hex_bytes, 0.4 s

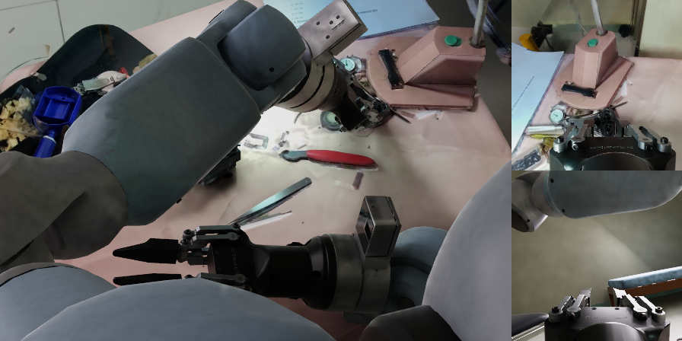R -102 710 414, -97 -21 -10, -14 19 97, 32. L 157 832 711, 50 75 44, 49 17 -85, 32. Camera 848, 2 80 59, 100 -2 0

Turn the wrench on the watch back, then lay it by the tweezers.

800800800800800800B2284894D7B27BF7FD7E5D46
